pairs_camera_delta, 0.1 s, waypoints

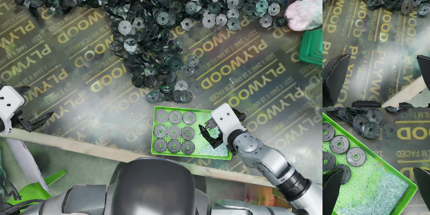R 148 31 769, -35 -42 84, 83 -55 7, 81. L -305 -14 679, 50 -42 76, 69 72 -6, 81. Camera 878, 2 -10 -99

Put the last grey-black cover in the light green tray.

R: position x=+2 y=-1 z=+0 rotation rx=-0.2 ry=+0.8 rz=+0.3 grip=+1 | L: position x=+0 y=-1 z=+1 rotation rx=+0.0 ry=-0.1 rz=-0.2 grip=+1
